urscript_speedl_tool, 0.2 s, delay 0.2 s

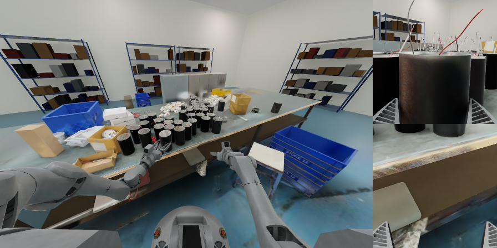R 268 643 625, 3 64 77, 100 -1 -3, 118. L -176 543 650, 34 3 94, 94 -3 -34, 87. Base. Camera 640, 0 50 87, 100 0 0

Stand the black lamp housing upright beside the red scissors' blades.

speedl(in_tool([0.000, 0.000, 0.000, 0.00, 0.00, 0.00]), a=5) # right
rq_move(3) # right
speedl(in_tool([-0.007, -0.008, -0.001, 0.01, -0.02, 0.01]), a=5) # left
rq_move(157) # left
set_base([0.000, 0.000, 0.00])
